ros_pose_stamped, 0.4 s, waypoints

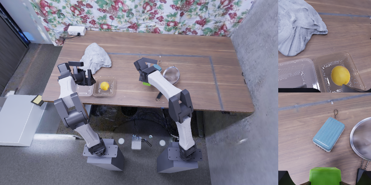R 448 -16 102, 63 -15 -76, -22 -98 2, 43. L 413 365 110, 68 -35 -64, -24 -94 26, 74. Camera -140 24 981, 49 1 -87, 4 -100 1
right_pose: {position: {x: 0.4478, y: -0.0156, z: 0.1020}, orientation: {x: 0.934, y: -0.101, z: 0.341, w: 0.045}}
right_gripper: {position: 0.0432}
left_pose: {position: {x: 0.4130, y: 0.3652, z: 0.1100}, orientation: {x: 0.905, y: -0.059, z: 0.387, w: 0.170}}
left_gripper: {position: 0.0740}

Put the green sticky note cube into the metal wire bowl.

right_pose: {position: {x: 0.4546, y: -0.0520, z: 0.1319}, orientation: {x: 0.906, y: -0.215, z: 0.345, w: 0.115}}
right_gripper: {position: 0.0383}
left_pose: {position: {x: 0.4129, y: 0.4254, z: 0.1157}, orientation: {x: 0.902, y: 0.012, z: 0.365, w: 0.233}}
